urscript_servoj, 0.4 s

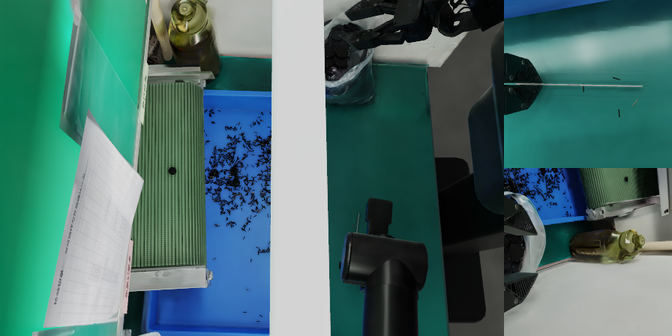R joints 82 -20 -4 -147 -26 6 -26, 164 -303 286, 72 -19 -67, -26 -97 0, 46. L joints -45 36 -114 -111 31 67 6, 118 152 23, 0 2 -100, -99 15 0, 2. Camera 345 203 1122, 0 -25 -97, -100 -2 0
servoj([1.4256, -0.3494, -0.0720, -2.5719, -0.4571, 0.1072, -0.4600]) # right
rq_move(142) # right
servoj([-0.7768, 0.6250, -1.9970, -1.9449, 0.5421, 1.1732, 0.1034]) # left
rq_move(251) # left

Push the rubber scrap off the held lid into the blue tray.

rq_move(141) # right
servoj([-0.7735, 0.6196, -2.0026, -1.9308, 0.5372, 1.1638, 0.0994]) # left
rq_move(255) # left
